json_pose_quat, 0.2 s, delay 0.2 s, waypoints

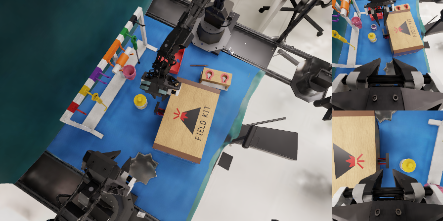R 30 -5 136, -9 46 -88, 98 19 1, 25. L 0 253 280, 0 -71 -70, -100 -1 1, 33. Camera -118 201 891, 12 -22 -97, -87 -49 0
{"right": {"position": [0.030, -0.005, 0.136], "rotation": [0.185, -0.616, -0.750, -0.155], "gripper": 0.025}, "left": {"position": [0.000, 0.253, 0.280], "rotation": [0.273, 0.656, -0.649, 0.271], "gripper": 0.033}}

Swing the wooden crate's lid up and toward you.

{"right": {"position": [0.027, 0.005, 0.116], "rotation": [0.184, -0.615, -0.751, -0.154], "gripper": 0.026}, "left": {"rotation": [0.275, 0.654, -0.651, 0.270], "gripper": 0.034}}
